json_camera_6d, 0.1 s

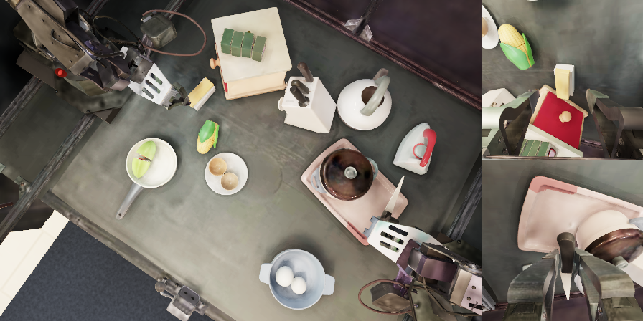R 281 126 608, -2 -15 99, -91 -42 -8, 16. L -145 -151 670, 46 3 89, -70 -61 38, 62. Camera 726, 0 -17 -99
{"right": {"position": [0.281, 0.126, 0.608], "rotation": [-0.422, 0.898, 0.124, -0.906, -0.415, -0.080], "gripper": 0.016}, "left": {"position": [-0.145, -0.151, 0.670], "rotation": [-0.548, 0.795, 0.259, -0.699, -0.606, 0.380], "gripper": 0.062}}

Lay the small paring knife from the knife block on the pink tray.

{"right": {"position": [0.295, 0.141, 0.645], "rotation": [-0.326, 0.943, 0.066, -0.944, -0.329, 0.040], "gripper": 0.000}, "left": {"position": [-0.145, -0.150, 0.670], "rotation": [-0.549, 0.795, 0.258, -0.699, -0.606, 0.380], "gripper": 0.062}}
